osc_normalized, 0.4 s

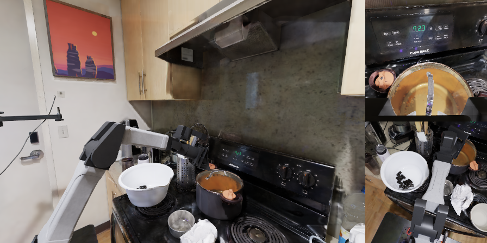R 594 -64 210, 81 -36 -45, -40 -92 1, 34. Camera 29 -444 530, 72 68 -14, 68 -73 -1

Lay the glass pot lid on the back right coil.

[0.000, 0.000, 0.002, 0.008, 0.003, -0.004, 0.08]
